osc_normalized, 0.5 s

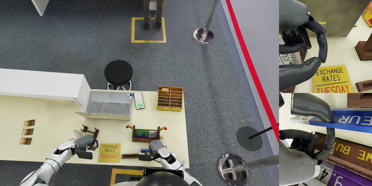R 334 -20 35, -2 20 -98, 100 10 0, 7, tips 64 101 103, 63 113 139, 46 91 76, 21 106 83, 1 113 79. L 293 324 207, -20 -59 -78, -91 41 -7, 0, tips 58 -117 75, 55 -127 120, 32 -104 59, 13 -114 66, -8 -116 61. Camera 71 36 1385, 47 3 -88, 6 -100 0

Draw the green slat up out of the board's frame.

[0.002, 0.005, 0.000, 0.000, 0.000, 0.000, 0.66, 0.006, -0.008, 0.025, 0.002, 0.006, 0.003, 0.000, 0.000, 0.000, 0.000, 0.000, 0.000, 0.000, 0.000, 0.000, 0.000, 0.000, 0.000, 0.000, 0.000, 0.000, 1.00, 0.000, 0.000, 0.000, 0.000, 0.000, 0.000, 0.000, 0.000, 0.000, 0.000, 0.000, 0.000, 0.000, 0.000, 0.000]
